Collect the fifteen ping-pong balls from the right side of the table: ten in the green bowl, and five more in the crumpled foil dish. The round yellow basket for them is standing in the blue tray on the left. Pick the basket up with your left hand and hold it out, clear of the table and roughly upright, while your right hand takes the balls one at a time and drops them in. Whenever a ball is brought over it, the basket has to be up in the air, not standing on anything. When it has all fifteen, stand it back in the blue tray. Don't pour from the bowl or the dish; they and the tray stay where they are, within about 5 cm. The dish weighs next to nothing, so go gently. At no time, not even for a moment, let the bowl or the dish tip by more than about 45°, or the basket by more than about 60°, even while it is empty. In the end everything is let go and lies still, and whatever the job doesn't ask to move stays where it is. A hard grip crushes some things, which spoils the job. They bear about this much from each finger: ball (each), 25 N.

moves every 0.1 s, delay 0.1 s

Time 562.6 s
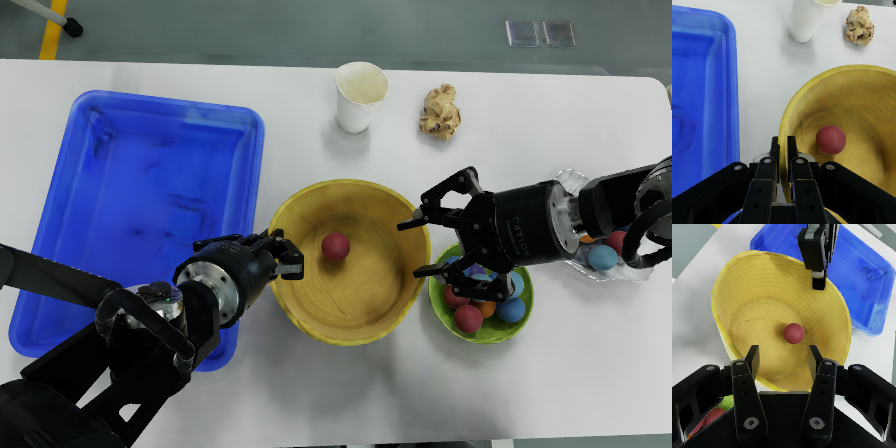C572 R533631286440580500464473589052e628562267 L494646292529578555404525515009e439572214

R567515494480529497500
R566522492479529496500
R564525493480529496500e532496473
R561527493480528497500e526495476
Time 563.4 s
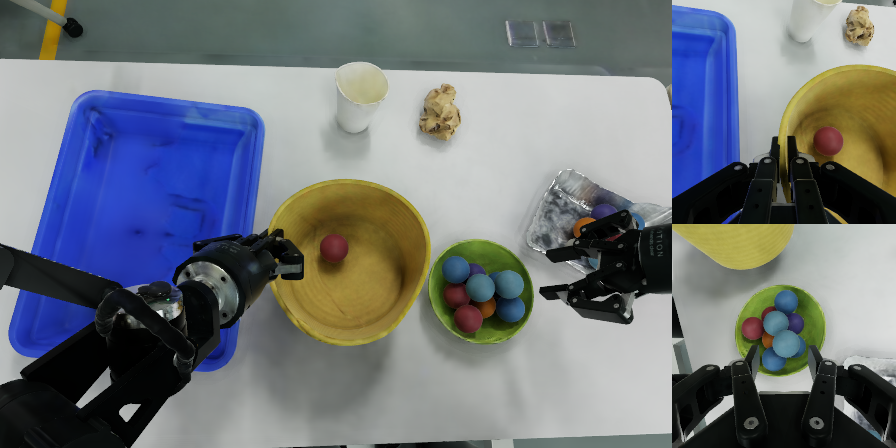C572 R579649285448585499537524590052e653562249 L494646292529578555404525515009e439572214

R501505498
hold
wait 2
R492511499
R486522499
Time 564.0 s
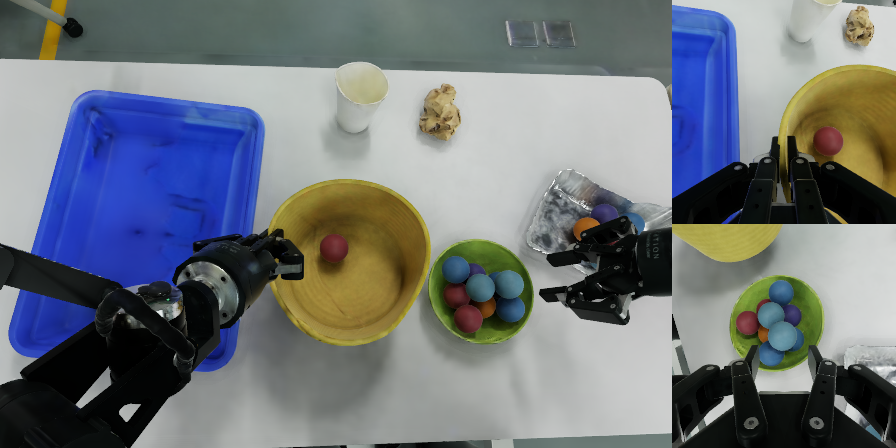C572 R579652285448585498538525589052e651565249 L494646292529578555404525515009e439572214

R483527498
R483526499
R486520499500500500495
R489515499500500500495
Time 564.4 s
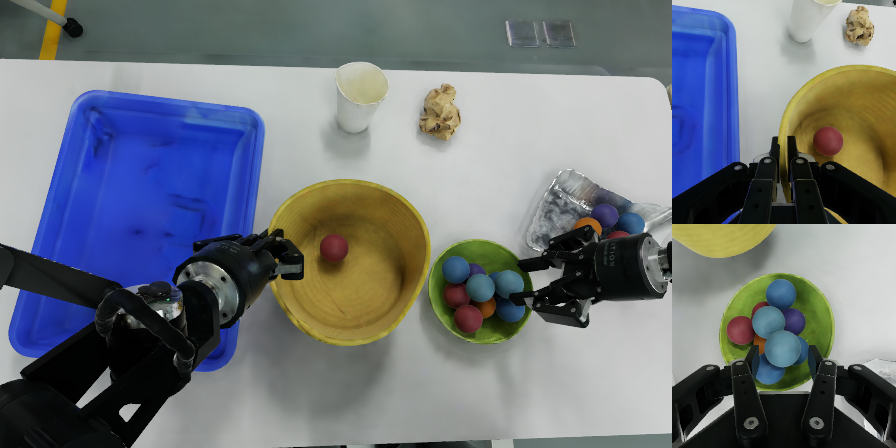C572 R573661284447585498538526589052e645571250 L494646292529578555404525515009e439572214

R495508500500500500490
R498503500500500500490
R500500500501500500490
R500500499500500500495
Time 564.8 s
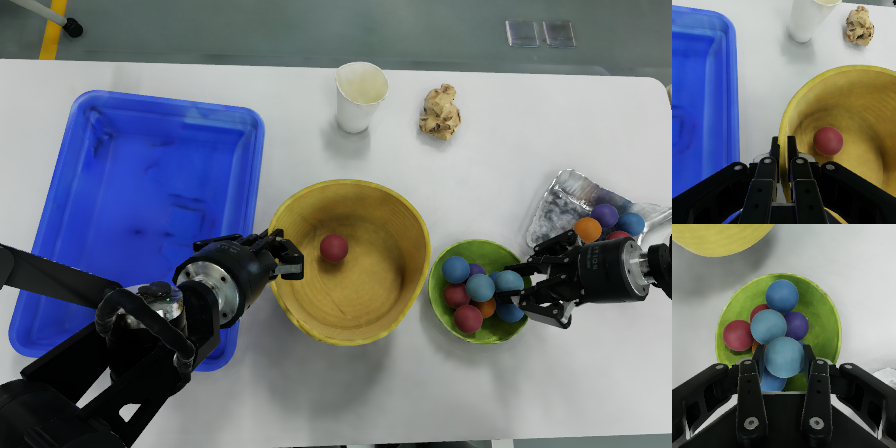C572 R571664284447585499538525589039e642573251 L494646292529578555404525515009e439572214

hold
hold
hold
hold
R509487500500500500495
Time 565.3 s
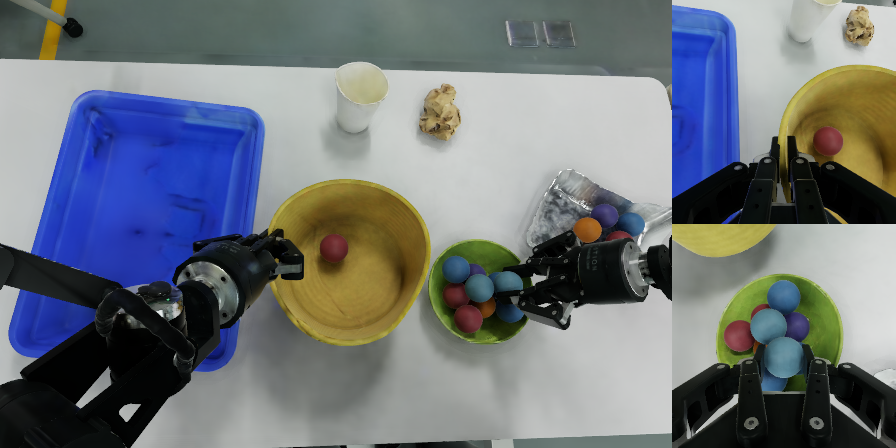C572 R571664284447585498538525589039e644572250 L494646292529578555404525515009e439572214

R517474499500500500507
R509458503503499502500
R496448505504497504500
R471454509505495505500
